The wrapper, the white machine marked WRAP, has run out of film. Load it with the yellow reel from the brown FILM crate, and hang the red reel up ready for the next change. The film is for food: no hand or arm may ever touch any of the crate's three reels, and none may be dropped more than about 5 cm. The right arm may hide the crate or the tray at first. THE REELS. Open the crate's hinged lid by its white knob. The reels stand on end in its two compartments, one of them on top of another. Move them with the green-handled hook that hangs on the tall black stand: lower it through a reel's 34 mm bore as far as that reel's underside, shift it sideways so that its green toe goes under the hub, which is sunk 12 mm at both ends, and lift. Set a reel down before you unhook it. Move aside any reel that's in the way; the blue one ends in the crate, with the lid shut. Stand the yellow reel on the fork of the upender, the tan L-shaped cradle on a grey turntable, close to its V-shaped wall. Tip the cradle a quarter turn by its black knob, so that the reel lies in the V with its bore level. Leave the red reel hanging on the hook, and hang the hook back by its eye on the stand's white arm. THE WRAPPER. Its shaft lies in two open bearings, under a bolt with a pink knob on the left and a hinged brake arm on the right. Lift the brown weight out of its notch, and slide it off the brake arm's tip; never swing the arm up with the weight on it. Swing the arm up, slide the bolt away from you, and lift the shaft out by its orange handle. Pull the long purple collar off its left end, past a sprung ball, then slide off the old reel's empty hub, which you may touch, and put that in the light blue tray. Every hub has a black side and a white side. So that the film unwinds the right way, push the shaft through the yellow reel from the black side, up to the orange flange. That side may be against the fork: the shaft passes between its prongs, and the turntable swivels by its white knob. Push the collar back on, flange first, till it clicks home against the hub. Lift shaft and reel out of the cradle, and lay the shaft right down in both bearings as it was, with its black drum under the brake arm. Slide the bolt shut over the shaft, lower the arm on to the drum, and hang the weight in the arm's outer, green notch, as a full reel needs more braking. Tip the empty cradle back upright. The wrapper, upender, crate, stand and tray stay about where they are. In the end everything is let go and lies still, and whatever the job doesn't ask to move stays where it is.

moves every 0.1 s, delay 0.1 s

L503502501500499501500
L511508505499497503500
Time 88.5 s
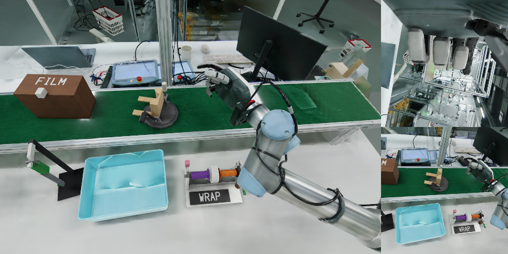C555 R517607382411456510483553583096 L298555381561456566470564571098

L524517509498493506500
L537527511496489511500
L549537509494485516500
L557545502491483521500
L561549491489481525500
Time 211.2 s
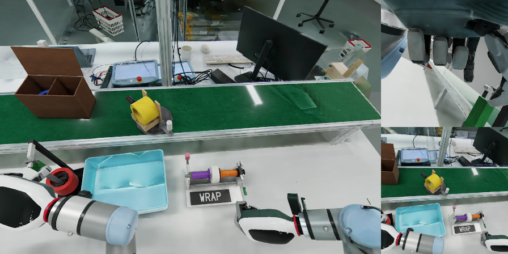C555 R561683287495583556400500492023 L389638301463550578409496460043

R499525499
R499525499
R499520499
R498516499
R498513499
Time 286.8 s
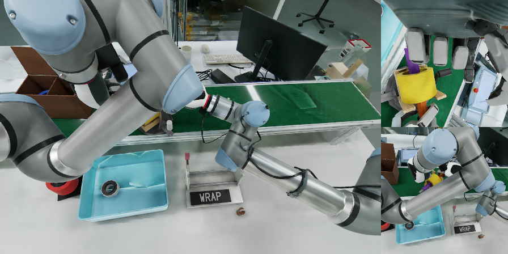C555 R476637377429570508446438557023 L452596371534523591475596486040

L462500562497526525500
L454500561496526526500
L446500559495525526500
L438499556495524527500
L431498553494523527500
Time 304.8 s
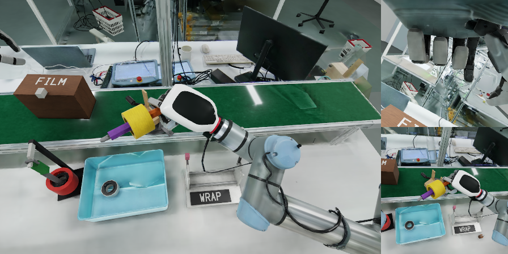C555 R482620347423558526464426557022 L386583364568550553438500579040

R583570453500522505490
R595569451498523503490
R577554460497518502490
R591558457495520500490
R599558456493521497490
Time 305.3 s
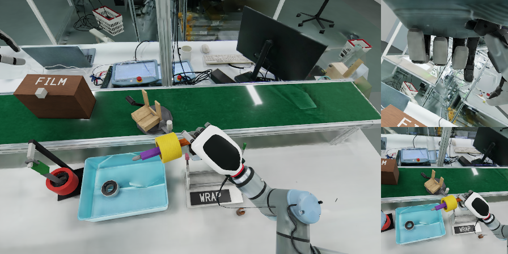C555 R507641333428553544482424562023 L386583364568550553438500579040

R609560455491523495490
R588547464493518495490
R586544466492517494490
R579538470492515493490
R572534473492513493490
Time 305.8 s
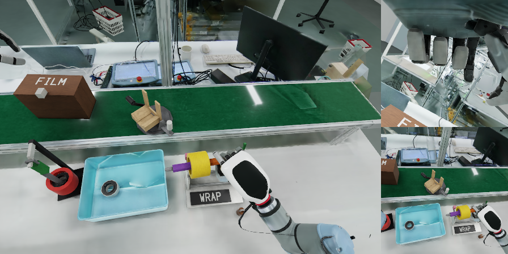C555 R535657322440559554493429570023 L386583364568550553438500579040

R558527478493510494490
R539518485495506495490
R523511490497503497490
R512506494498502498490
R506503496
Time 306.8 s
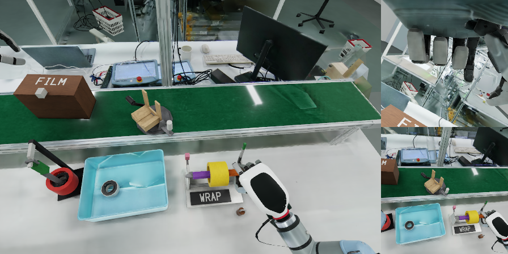C555 R552665315450566555496435576023 L386583364568550553438500579040

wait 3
R499500501
R499501502
R500502502
R500503503
R501504504
R501504504
R501504504499500500490
R501504504
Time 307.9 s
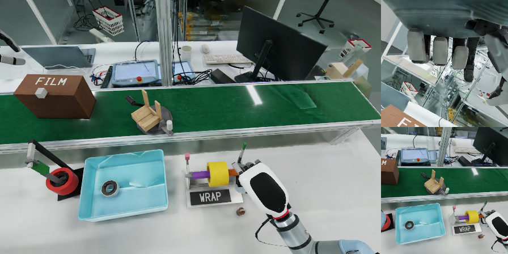C555 R552666316449566555496435576023 L386583364568550553438500579040

R501504504
R501503504
R501503504
R500503504
R500504503
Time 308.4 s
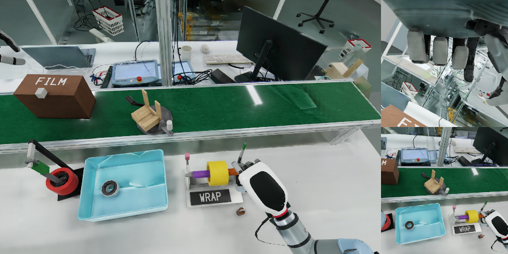C555 R552666317449567554496435576023 L386583364568550553438500579040

R500504503
R501504503
R501504504500500501490
R501504504
R501504504
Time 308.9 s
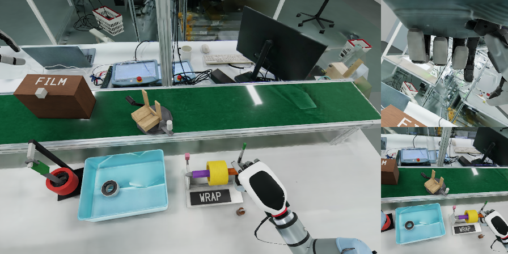C555 R552667318449567554496435576023 L386583364568550553438500579040

R500503504
R500503503
R500504503
R500504503
R500504503
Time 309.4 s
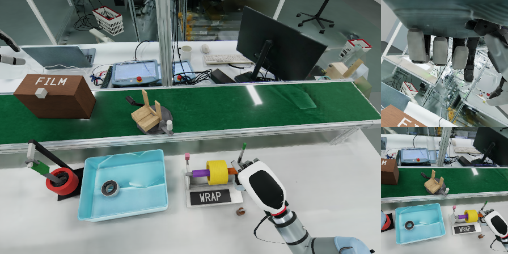C555 R552668318449566554497435576023 L386583364568550553438500579040

R500504503
R501504503
R501504503
R501504503
R500504503
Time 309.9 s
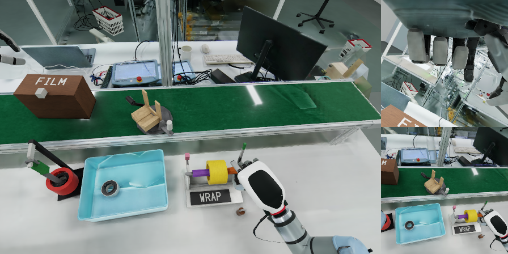C555 R552669319448566554497435576023 L386583364568550553438500579040

R500505503
R500504503
R500504502
R501504502
R501505502
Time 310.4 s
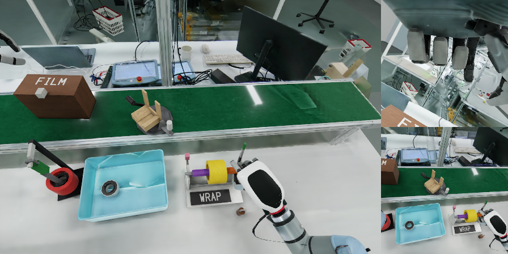C555 R552670320448566554497435576023 L386583364568550553438500579040

R501505501
R500505501
R500504501
R500504501
R500504501
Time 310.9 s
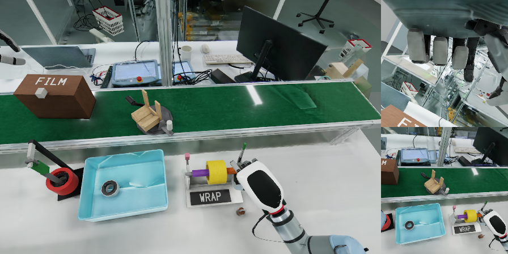C555 R552672320449567554497435576023 L386583364568550553438500579040

R500505501
R500505501
R500505501
R500504501
R500504500
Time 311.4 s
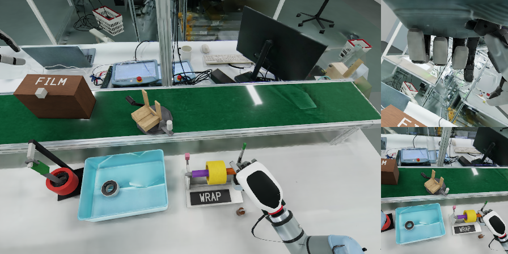C555 R552673320449567554497435576023 L386583364568550553438500579040

R500504500
R501504500
R501504500
R500505500
R500505500
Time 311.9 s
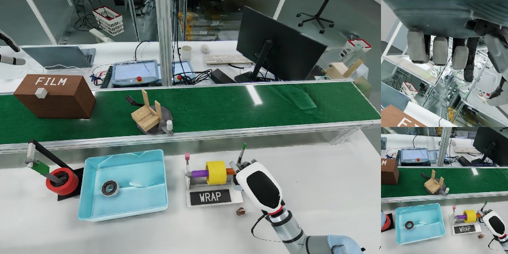C555 R552674320449566554497435576023 L386583364568550553438500579040

R500504500
R500504500
R500504500
R500505500
R500505500
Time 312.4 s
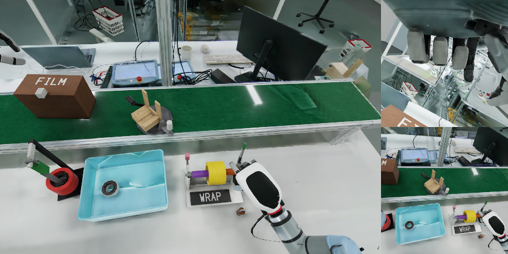C555 R552675320449566554497435576023 L386583364568550553438500579041

R500505500
R500505500
R500505500
R500504500
R500504499
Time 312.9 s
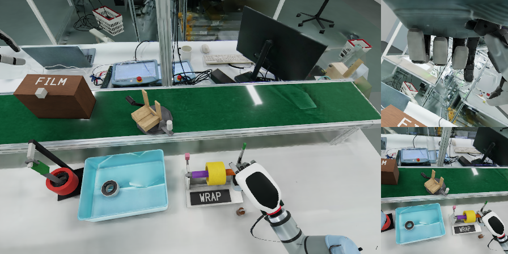C555 R552676320449566554497435576023 L386583364568550553438500579041

R500504499
R500505499
R500504500
R500505500
R500505500
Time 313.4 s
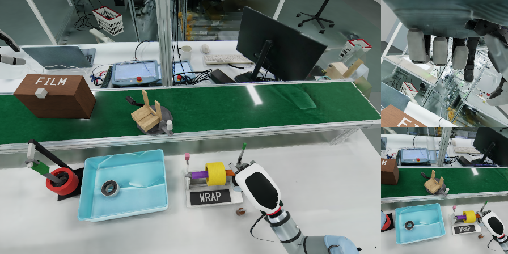C555 R552677320449566554497435576022 L386583364568550553438500579041

R500505500
R500504500
R500504500
R500505500
R500505500
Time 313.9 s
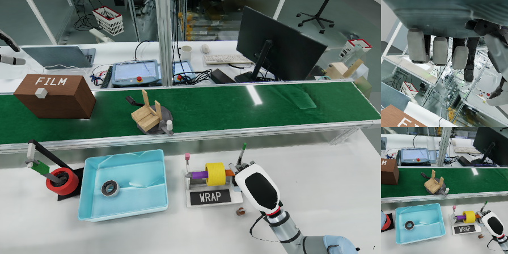C555 R552678320449566554497435576022 L386583364568550553438500579041

R500504500
R500503500
R500503499
R500502500
R501502500
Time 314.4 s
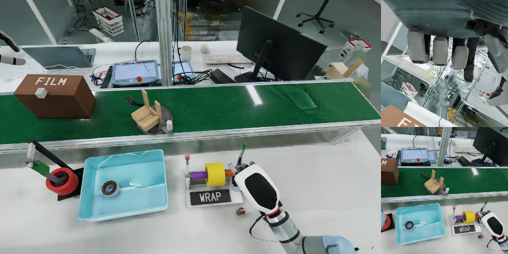C555 R552679320448566554497435576022 L386583364568550553438500579041

hold
hold
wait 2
R500500500499500500523
R500500500499500500523
R500500500499500500523
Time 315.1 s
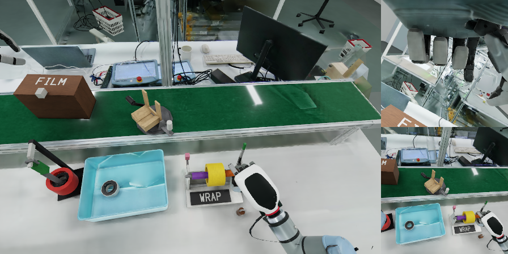C555 R552679320449567554497435576027 L386583364568550553438500579041

R499499499500500500507
R499499500500500500505
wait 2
R504495496
R507490492
R514481485
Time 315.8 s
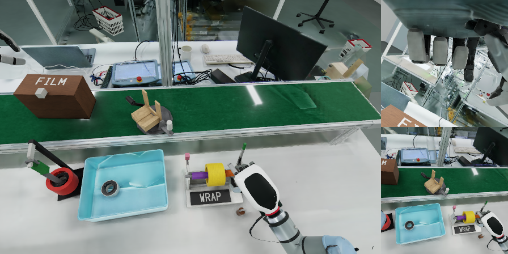C555 R552679320449567554497436577035 L386583364568550553438500579041

R520474479
R514460484
R507449490
R492447502499496493500
R480448512498493486500
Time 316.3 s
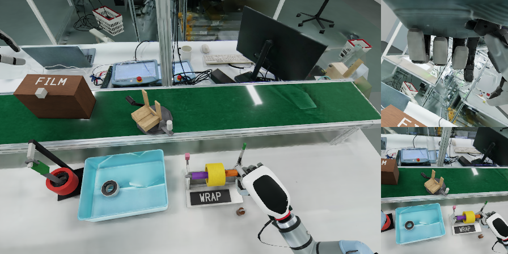C555 R556670315449567554497436577035 L386583364568550553438500579041

R471452520497489479500
R467454524497487475500
R465455526496486472500
R464456527495486471500
R464455528495486470500
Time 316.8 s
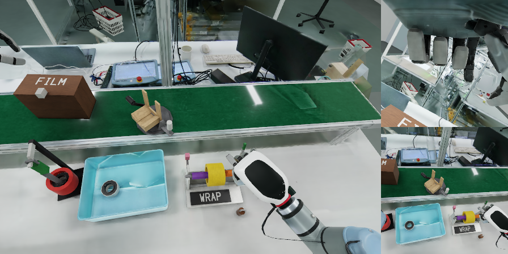C555 R547656320458577548476440576035 L386583364568550553438500579041

R464455529495485469500
R464454529495485469500
R464454529495485469500
R464454528495486469500
R464455527495486470500
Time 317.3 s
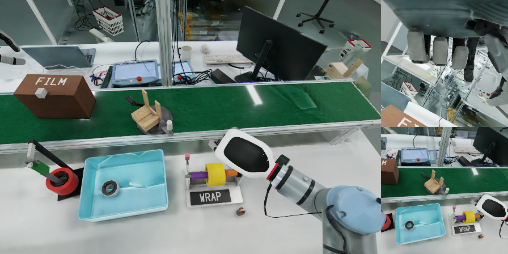C555 R535643329477589539447455572035 L386583364568550553438500579041

R474466521496490477500
R483476514497493484500
R491485508498496491500
R496492504499498496500
R498496503
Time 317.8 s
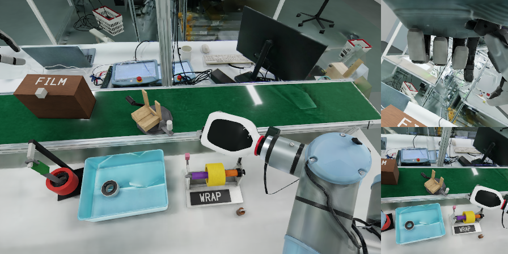C555 R527633334494594534432471567035 L386583364568550553438500579041

R499498502
hold
hold
hold
hold
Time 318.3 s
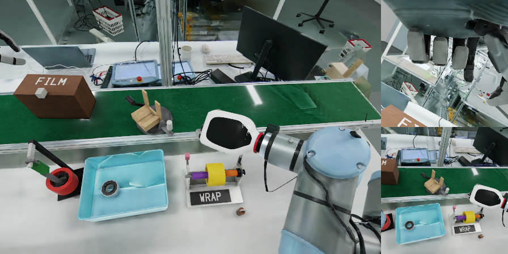C555 R527633335494594534431472567035 L386583364568550553438500579041

hold
R498506500501498498500
R490519500501493491500
R479537500502486483500
R467554499502477474500
R458566497502468468500
R452570494501462465500
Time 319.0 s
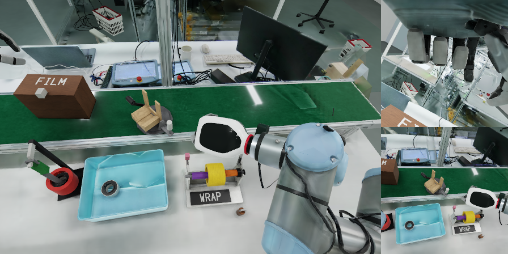C555 R522640335502593535422480559035 L386583364568550553438500579041

R450567490499458466500
R452558486498458470500
R458545484497462475500
R468531486497470482500
R479518490497480489500
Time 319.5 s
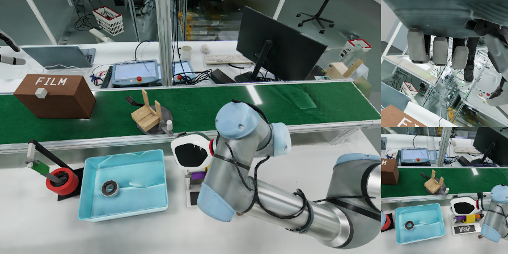C555 R508660332518590540403510522035 L386583364568550553438500579041

R488509493498488494500
R494504496499494497500
R497501498499497499500
R498500499
hold
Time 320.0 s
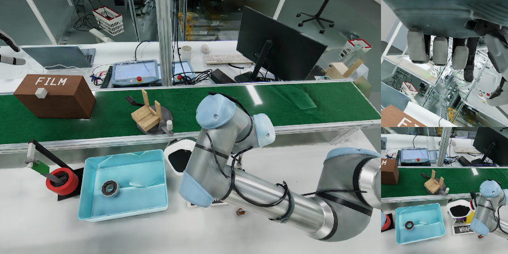C555 R505663330519589541402517509035 L386583364568550553438500579041

hold
hold
hold
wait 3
R502505503500500500505
R503510505500500500505
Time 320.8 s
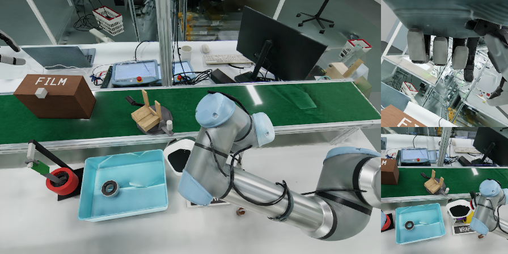C555 R504663330519589540402517508035 L386583364568550553438500579041

R505516507500500500505
R507520509
R507521509
R506518507
R505515506
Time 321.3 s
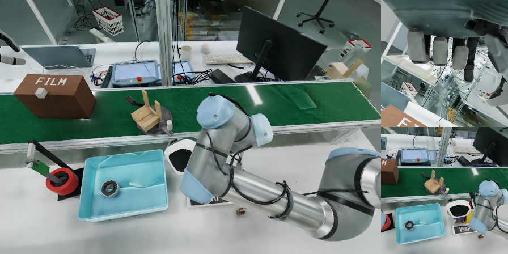C555 R505667332519589541402517508036 L386583364568550553438500579041

R504510504
R503507502
R503505501500500499477
R503503500500500499477
R502503500500500499487
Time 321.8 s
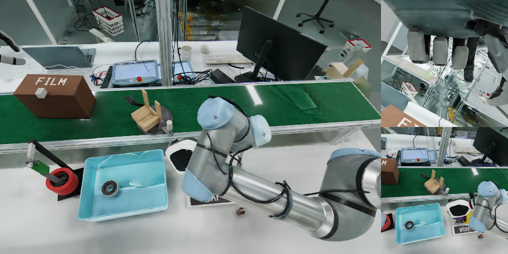C555 R505670334519589541402517508026 L386583364568550553438500579041

R502502500
R502502500
R502502499
R502502499
R503502493
R503502487
R503502483
R503502478
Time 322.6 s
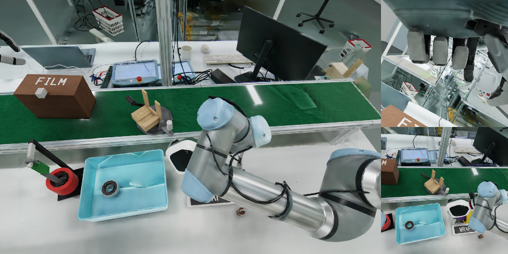C555 R506670333519589541402517508018 L386583364568550553438500579041

R504502476
R503502478
R503502480
R503502483
R503502487
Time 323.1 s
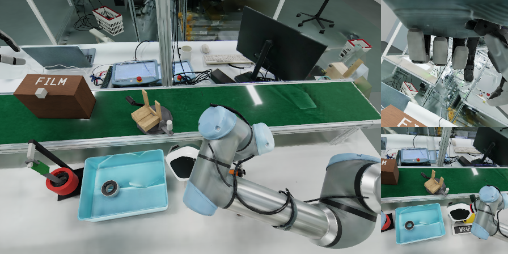C555 R506670327519589541402517508018 L386583364568550553438500579041

R502502490
R502502493
R502502495
R501502496499500500530
R501502496499500500530
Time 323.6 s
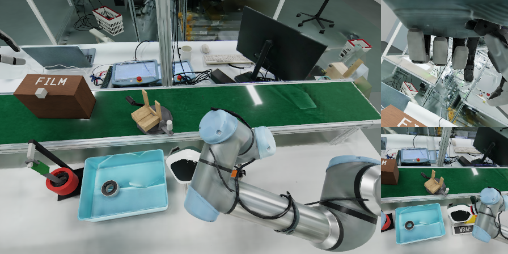C555 R507670325519589541402517508021 L386583364568550553438500579041

R500501497500500500518
R499500498500500500506
R499500498
hold
hold
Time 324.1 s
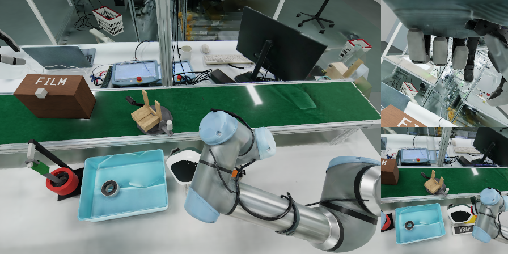C555 R507670325520589541402518508039 L386583364568550553438500579041

R499494497
R498488494
R495478490
R492470487
R507464488500498502500
R523461491500497504500
R537459493499495505500
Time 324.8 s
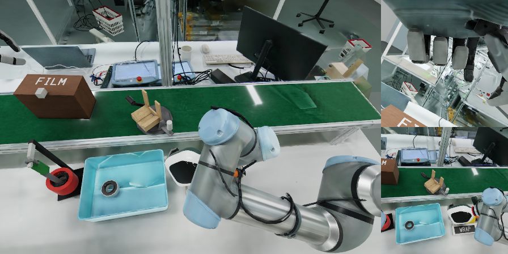C555 R506664321519589541402517508039 L386583364568550553438500579041

R549458496499495506500
R554458497499494506500
R557458497499494507500
R557458497499494507500
R558457497499494507500
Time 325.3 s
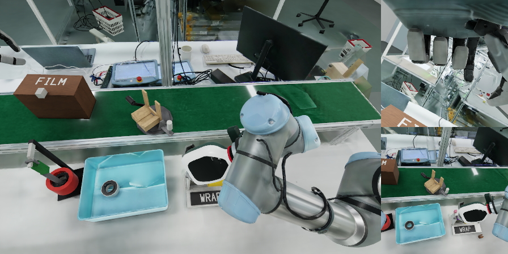C555 R520652320511591540401511502039 L386583364568550553438500579041

R558457497499494507500
R558457497500494507500
R558458497500494507500
R558458497500494507500
R558458497499494507500
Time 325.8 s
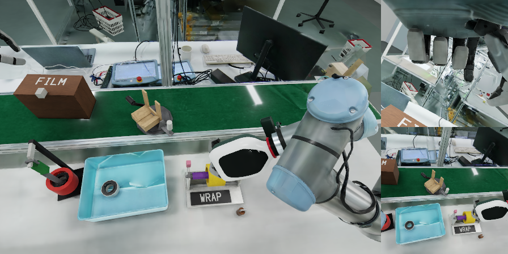C555 R537639318502592540400504496039 L386583364568550553438500579041

R558458497499494507500
R545468498499495505500
R531478499500497503500
R518487499
R510493500
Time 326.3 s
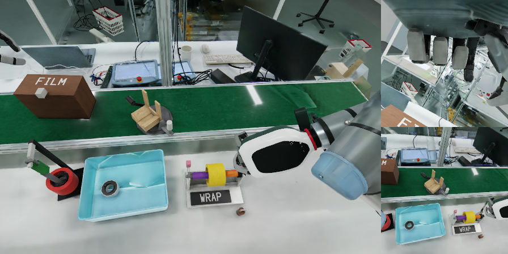C555 R552629318494592539400498490039 L386583364568550553438500579041

R505496501
R503498501
R501498501
R500499501
hold
